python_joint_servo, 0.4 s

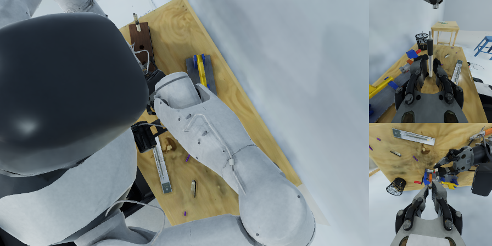R joints 29 -75 -31 -120 -57 -56 23, 243 -23 220, -2 2 -100, 9 100 2, 7. L joints 39 -52 28 -84 48 6 52, 246 3 115, 26 -97 -1, -97 -26 0, 10. Camera 155 -197 1359, 8 14 -99, 86 -51 0
right.servo_j([0.509, -1.313, -0.540, -2.099, -0.997, -0.985, 0.405])
right.gripper.move(0.007)
left.servo_j([0.680, -0.903, 0.482, -1.471, 0.829, 0.096, 0.909])
left.gripper.move(0.010)

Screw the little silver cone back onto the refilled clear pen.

right.servo_j([0.480, -1.435, -0.576, -2.025, -1.049, -0.942, 0.373])
right.gripper.move(0.000)
left.gripper.move(0.000)
